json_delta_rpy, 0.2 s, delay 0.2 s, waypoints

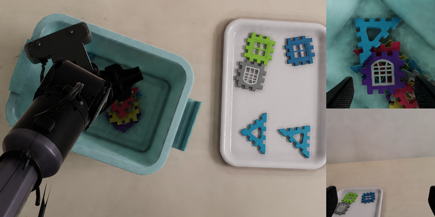R 188 -282 225, 99 11 -12, 9 -99 -12, 100. L 319 175 54, 9 2 -100, 41 -91 1, 66. Camera 264 103 729, 5 -6 -100, 3 -100 7

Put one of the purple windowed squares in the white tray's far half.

{"right": {"position": {"x": 0.0, "y": 0.0, "z": 0.1}}, "left": {"position": {"x": 2.0, "y": 0.1, "z": -12.0}, "rotation": {"roll": 0.2, "pitch": -0.2, "yaw": -0.2}, "grip": 0.66}}
